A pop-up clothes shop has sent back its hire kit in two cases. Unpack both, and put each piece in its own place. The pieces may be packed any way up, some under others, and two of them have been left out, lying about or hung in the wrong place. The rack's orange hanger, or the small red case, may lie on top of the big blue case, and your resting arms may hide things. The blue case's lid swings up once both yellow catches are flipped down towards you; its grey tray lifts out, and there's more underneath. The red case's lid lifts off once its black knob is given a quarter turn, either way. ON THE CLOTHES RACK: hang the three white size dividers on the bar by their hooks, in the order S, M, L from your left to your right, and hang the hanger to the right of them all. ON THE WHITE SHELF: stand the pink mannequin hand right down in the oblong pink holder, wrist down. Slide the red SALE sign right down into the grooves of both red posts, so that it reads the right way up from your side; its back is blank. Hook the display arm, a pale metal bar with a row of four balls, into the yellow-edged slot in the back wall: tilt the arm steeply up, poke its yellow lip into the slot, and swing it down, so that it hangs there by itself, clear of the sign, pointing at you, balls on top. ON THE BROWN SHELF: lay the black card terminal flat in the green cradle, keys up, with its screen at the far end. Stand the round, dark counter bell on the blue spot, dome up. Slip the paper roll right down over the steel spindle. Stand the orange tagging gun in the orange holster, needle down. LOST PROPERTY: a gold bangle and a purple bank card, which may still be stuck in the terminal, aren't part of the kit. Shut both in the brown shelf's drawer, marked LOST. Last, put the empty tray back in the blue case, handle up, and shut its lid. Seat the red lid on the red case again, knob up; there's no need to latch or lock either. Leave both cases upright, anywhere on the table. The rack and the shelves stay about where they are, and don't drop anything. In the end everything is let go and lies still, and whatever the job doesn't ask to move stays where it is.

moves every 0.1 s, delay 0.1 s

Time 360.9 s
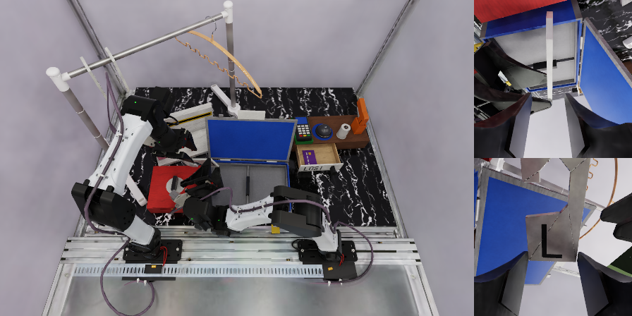C560 R481691359489504599458409499057 L466685362523597506519489598037

L504515504502499500500
L505513503
L504512503
L503509502
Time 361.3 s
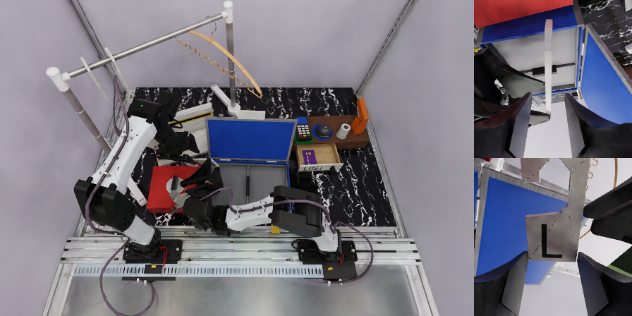C560 R481691359489504599458409499057 L467689363523597505519490598037

L503508502
L503508501
L503508500
L502508499501500500500
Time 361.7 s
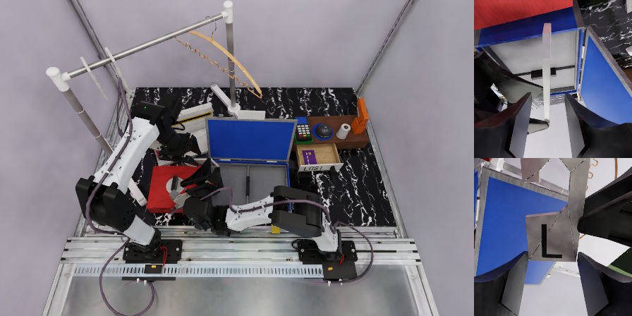C560 R481691359489504599458409499057 L468692363523597505518490598037

L502507498
L501506497
L500506497
L500503498
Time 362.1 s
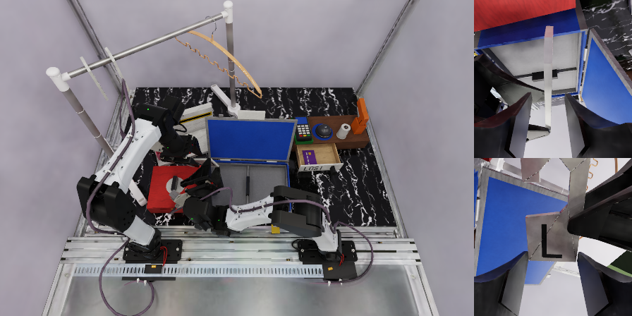C560 R481691359489504599458409499057 L469693362522597504519492598037

hold
hold
hold
hold
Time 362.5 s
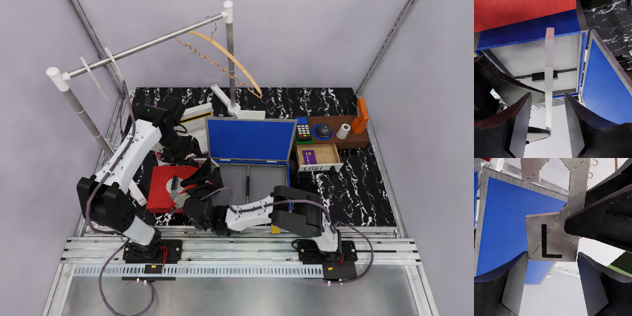C560 R481691359489504599458409499057 L469694362523597505518491598037

L500500500501501500463
L500500501500501500463
L500501501500501500476
L500501500499501500494
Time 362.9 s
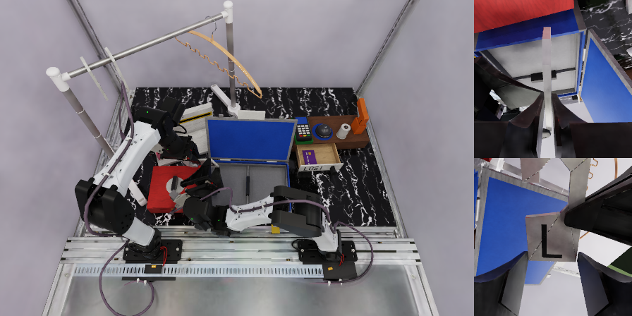C560 R481691359489504599458409499057 L469693362523597507518488598008

L500501499499500500494
L500501499499500500494
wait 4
R500499500500500500520
R500499500500500500520
R500499500500500500518
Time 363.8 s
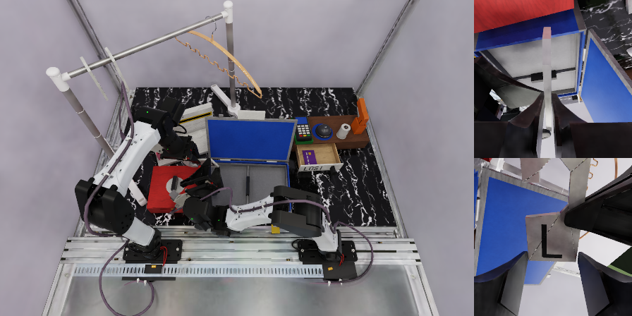C560 R481691359489504599458409499066 L469693362523597507518488598008

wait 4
R501500499
R502500499500501499500
R502501492
R503502484500502499500
